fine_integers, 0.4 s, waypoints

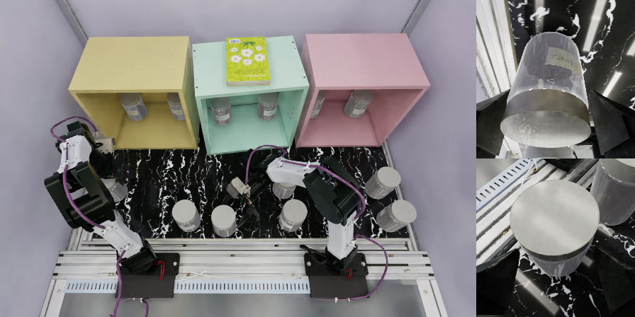R 147 39 75, -62 73 -28, 76 64 -2, 87. L 261 470 78, 9 1 -100, 8 -100 0, 87. Camera -144 4 974, 49 1 -87, 0 -100 -1
14662,3878,7513,-8132,-17141,-5801,8651,26095,47049,7757,-31291,-1316,-1419,8666

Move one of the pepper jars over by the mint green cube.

14639,3868,7504,-8132,-17141,-5800,8677,25806,47050,7356,-31305,-1407,-1319,8680
